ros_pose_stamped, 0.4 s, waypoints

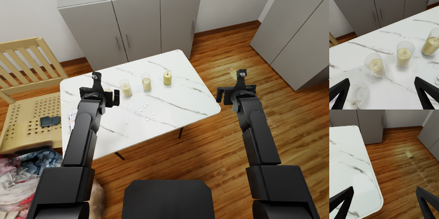R 613 -264 177, 85 -7 -53, 0 -99 12, 99. L 605 287 168, 83 12 -55, 3 -99 -17, 99. Base. Camera 217 23 686, 50 0 -87, 0 -100 0
right_pose: {position: {x: 0.6133, y: -0.2644, z: 0.1773}, orientation: {x: 0.874, y: 0.028, z: 0.483, w: 0.054}}
right_gripper: {position: 0.0992}
left_pose: {position: {x: 0.6053, y: 0.2874, z: 0.1684}, orientation: {x: -0.880, y: 0.027, z: -0.467, w: 0.081}}
left_gripper: {position: 0.0990}
base: {forward: 0.0000, left: 0.0000, turn_left: 0.000}

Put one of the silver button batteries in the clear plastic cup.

base: {forward: 0.0202, left: 0.0002, turn_left: -0.018}
